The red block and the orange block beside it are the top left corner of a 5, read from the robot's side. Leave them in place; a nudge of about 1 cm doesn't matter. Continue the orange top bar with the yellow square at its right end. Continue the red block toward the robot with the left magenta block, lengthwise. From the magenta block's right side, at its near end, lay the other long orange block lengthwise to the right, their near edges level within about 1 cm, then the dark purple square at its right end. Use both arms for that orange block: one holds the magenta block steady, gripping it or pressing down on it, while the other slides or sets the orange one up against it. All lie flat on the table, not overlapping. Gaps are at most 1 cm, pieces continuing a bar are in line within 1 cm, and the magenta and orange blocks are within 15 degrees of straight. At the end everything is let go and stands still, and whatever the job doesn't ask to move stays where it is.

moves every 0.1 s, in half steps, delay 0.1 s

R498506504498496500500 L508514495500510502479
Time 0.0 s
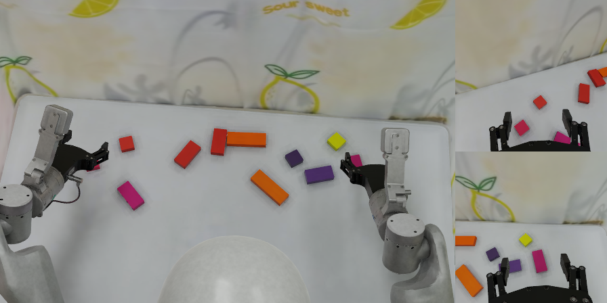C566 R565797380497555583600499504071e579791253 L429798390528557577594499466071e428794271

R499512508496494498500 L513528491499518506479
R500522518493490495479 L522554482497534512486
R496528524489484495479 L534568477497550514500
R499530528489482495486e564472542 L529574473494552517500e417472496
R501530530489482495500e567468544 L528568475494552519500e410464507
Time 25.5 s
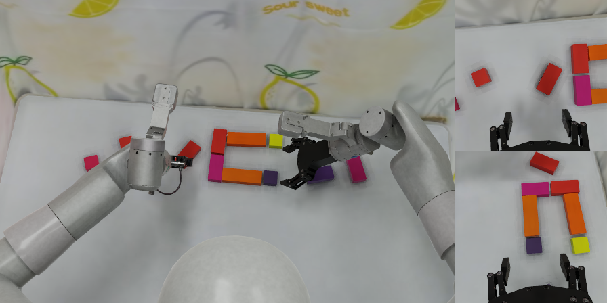C566 R528824387437578506510500600069e597758308 L466823391505591542599500489069e402765312

R498496502
R498496502
R498496502
hold
hold
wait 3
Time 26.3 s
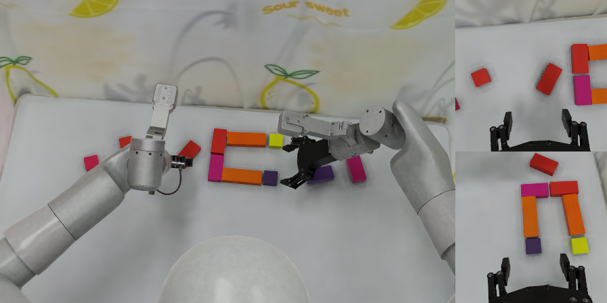C566 R527824387437578506510500600069e597757308 L466823391505591542599500489069e402765312

hold
hold
hold
hold
hold
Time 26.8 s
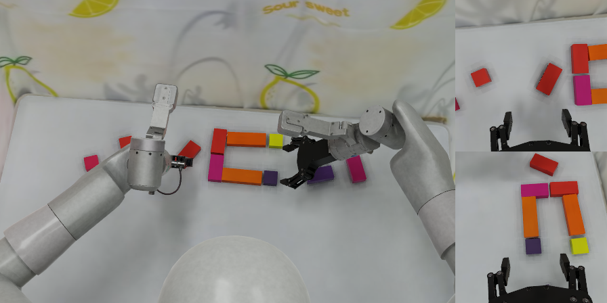C566 R527824387437578506510500600069e597757308 L466823391505591542599500489069e402765312

hold
hold
hold
hold
hold
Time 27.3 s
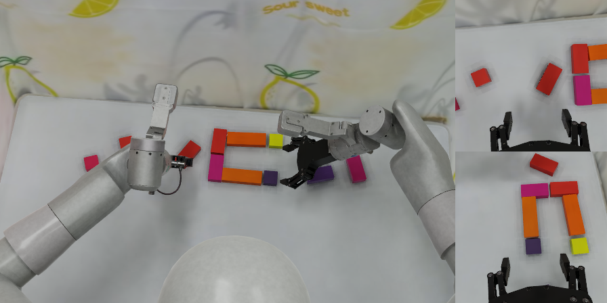C566 R527824387437578506510500600069e597757308 L466823391505591542599500489069e402765312

done
